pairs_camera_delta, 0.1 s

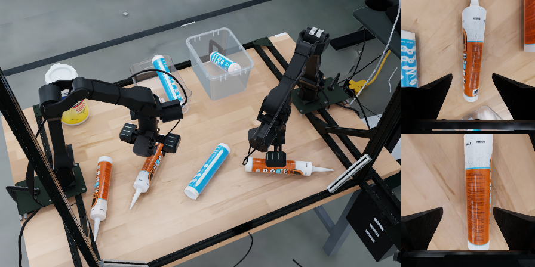R 252 64 1403, 18 60 78, -11 80 -59, 77. L -158 55 1404, 1 61 79, -96 -22 18, 77. Camera 1225, 0 -61 -79

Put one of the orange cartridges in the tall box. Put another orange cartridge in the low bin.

R: position x=+2 y=+7 z=-3 rotation rx=-0.1 ry=-0.3 rz=-1.0 grip=+1 | L: position x=-1 y=+5 z=+0 rotation rx=-0.1 ry=+0.0 rz=+0.6 grip=+1
